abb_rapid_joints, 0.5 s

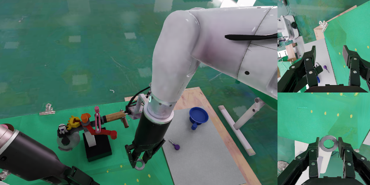R joints 118 -74 -107 52 113 81 -70, 396 -128 213, -12 14 -98, 19 -97 -17, 37. L joints -104 75 105 -19 -145 -96 -67, 325 9 260, -35 -63 -69, 23 66 -72, 53. Camera 220 -48 763, 63 -19 -75, -20 -98 7
T_ROB_R: MoveAbsJ [118.3,-73.5,-107.4,52.0,112.6,80.8,-70.1], vmax, fine, tool0;
T_ROB_R: g_MoveTo 37.2;
T_ROB_L: MoveAbsJ [-104.5,75.0,104.8,-19.5,-144.7,-96.5,-66.8], vmax, fine, tool0;
T_ROB_L: g_MoveTo 53.2;

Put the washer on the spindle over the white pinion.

T_ROB_R: MoveAbsJ [118.4,-73.5,-107.7,52.1,112.8,80.7,-70.1], vmax, fine, tool0;
T_ROB_R: g_MoveTo 24.0;
T_ROB_L: MoveAbsJ [-98.0,72.8,102.4,-15.5,-150.8,-96.7,-80.4], vmax, fine, tool0;
T_ROB_L: g_MoveTo 54.3;
